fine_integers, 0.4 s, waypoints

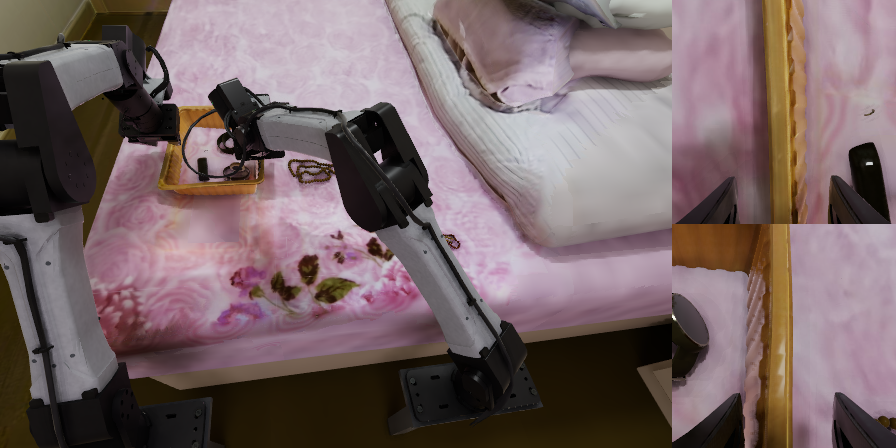R 553 58 53, 73 -6 -68, -2 -100 7, 45. L 545 263 84, 41 0 -91, -2 -100 0, 45. Camera -68 14 569, 59 -14 -80, -14 -99 7
55256,5825,5343,28237,184,12188,4532,54469,26289,8356,-30697,330,-6668,4526

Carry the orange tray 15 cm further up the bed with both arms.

51325,6591,15143,28430,-62,13192,4600,50821,26207,15356,-30695,340,-7218,4620
